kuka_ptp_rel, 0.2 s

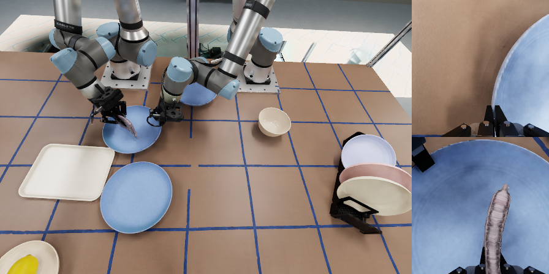R joints 64 -94 149 -148 -67 -87, 373 -296 48, 20 34 -92, 87 -50 0, 6. L joints -127 -117 -117 -20 77 -51, 359 -140 37, 7 -36 -93, 20 -91 36, 4. Camera 813 17 707, -50 6 -87, 2 100 6

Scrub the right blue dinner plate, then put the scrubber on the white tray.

R: PTP_REL {A1 1.51, A2 1.69, A3 -1.36, A4 -0.95, A5 -0.09, A6 1.63}
R: GRIP(0.3)
L: GRIP(0.4)
